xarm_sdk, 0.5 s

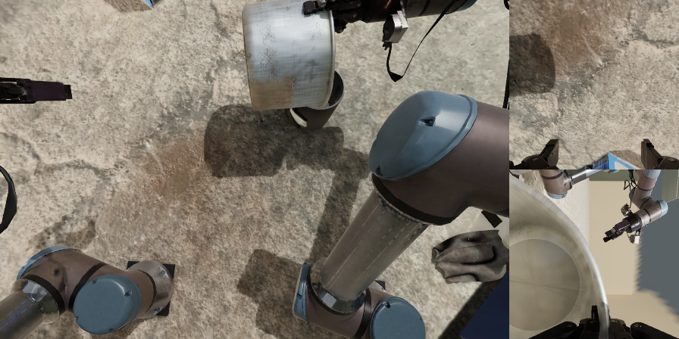R 601 -86 399, -18 98 -1, 0 1 100, 4. L 369 364 436, 51 -2 -86, -2 100 -3, 87. Camera 149 -18 830, 26 4 -96, 7 -100 -2
right.set_servo_cartesian([601.0, -85.7, 399.2, 90.4, -0.2, -169.5])
right.set_gripper_position(42)
left.set_servo_cartesian([369.3, 364.0, 436.0, -178.0, 30.4, -177.8])
left.set_gripper_position(845)

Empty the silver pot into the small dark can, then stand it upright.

right.set_servo_cartesian([623.2, -208.4, 384.7, 63.5, 0.0, -170.4])
right.set_gripper_position(2)
